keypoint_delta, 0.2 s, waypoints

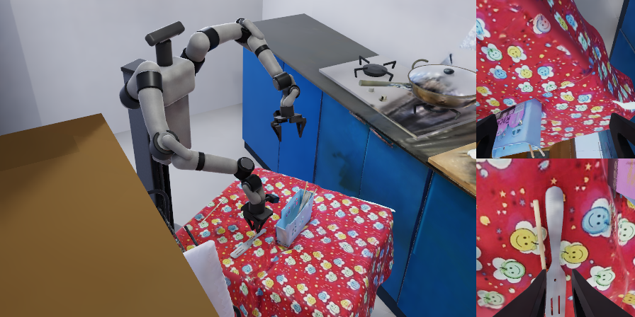R 65 1225 1337, -2 100 -3, 76 -1 -65, 21. L 218 1094 1760, 13 93 -34, 93 0 36, 89. Camera 1278, 0 56 83, 100 0 0

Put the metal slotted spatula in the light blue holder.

R501500499497500503504500497 L500500500496500498504500501
